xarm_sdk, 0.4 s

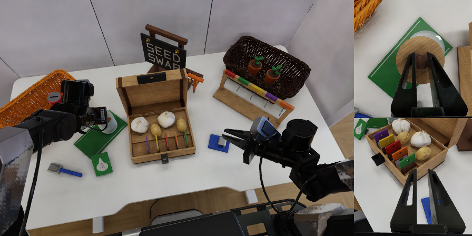R 262 -179 183, 62 72 -31, 76 -65 0, 16. L 432 203 127, 56 -5 -82, -10 -100 -1, 16. Camera 45 7 757, 46 -9 -89, -18 -98 0
right.set_servo_cartesian([262.5, -178.9, 182.9, -179.6, -72.2, 49.1])
right.set_gripper_position(135)
left.set_servo_cartesian([431.8, 203.4, 126.9, -179.6, -34.5, -5.7])
left.set_gripper_position(143)

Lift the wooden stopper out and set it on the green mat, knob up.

right.set_servo_cartesian([262.5, -178.8, 183.0, -179.7, -72.2, 49.3])
right.set_gripper_position(129)
left.set_servo_cartesian([399.7, 241.5, 115.5, -179.9, -34.7, -5.0])
left.set_gripper_position(0)
